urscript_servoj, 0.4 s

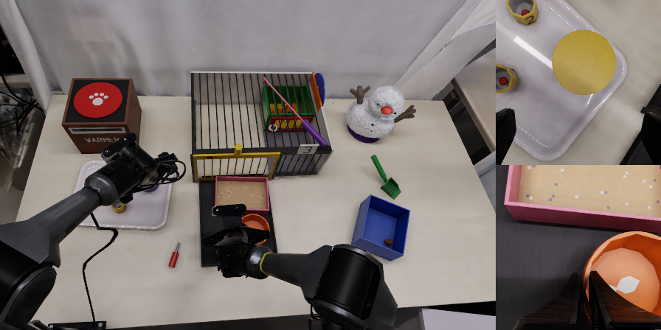R joints 61 111 -52 -51 39 97, 258 -66 42, 50 -13 -86, 6 -98 18, 6. L joints -30 101 -69 18 50 -76, 360 166 135, 32 11 -94, 58 -81 10, 96. Camera 3 3 867, 48 -11 -87, -3 -99 10
servoj([1.0714, 1.9317, -0.9005, -0.8898, 0.6803, 1.6865]) # right
rq_move(239) # right
servoj([-0.5228, 1.7699, -1.2124, 0.3121, 0.8716, -1.3233]) # left
rq_move(10) # left

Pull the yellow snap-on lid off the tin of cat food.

servoj([1.0634, 1.9375, -0.8877, -0.8976, 0.6827, 1.6991]) # right
rq_move(255) # right
servoj([-0.5359, 1.8412, -1.2609, 0.4243, 0.8755, -1.3406]) # left
rq_move(12) # left
